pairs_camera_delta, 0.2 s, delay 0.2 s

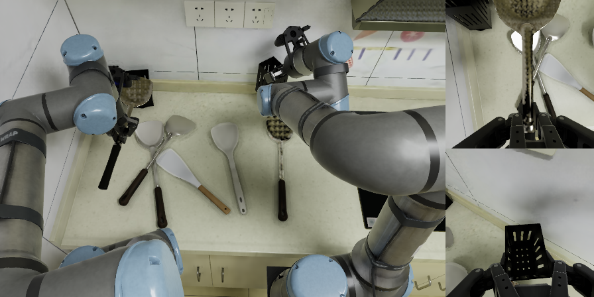R 168 -237 1101, -32 -1 95, 85 -45 28, 62. L -276 -28 938, -1 53 85, 99 10 -6, 18. Camera 994, 0 -53 -85

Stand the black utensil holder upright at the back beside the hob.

R: position x=+134 y=+15 z=+34 rotation rx=+0.3 ry=+17.6 rz=+28.2 grip=-39 | L: position x=+0 y=+0 z=+0 grip=-18
